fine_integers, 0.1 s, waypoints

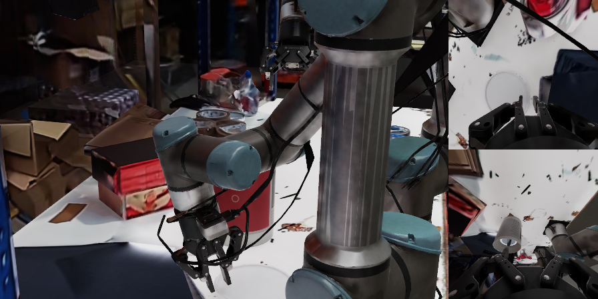R 272 -369 294, -9 64 -76, -99 -13 0, 87. L 316 78 36, -19 -16 -97, 76 61 -25, 29. Camera 6 1125 670, 26 -91 -33, -96 -27 0
27160,-36894,29405,-19420,17091,7161,8718,31618,7790,3556,-13046,-27160,3447,2887

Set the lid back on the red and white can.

25126,-40716,29716,-19430,17007,7178,8760,31583,7818,3534,-13052,-27204,3305,2838
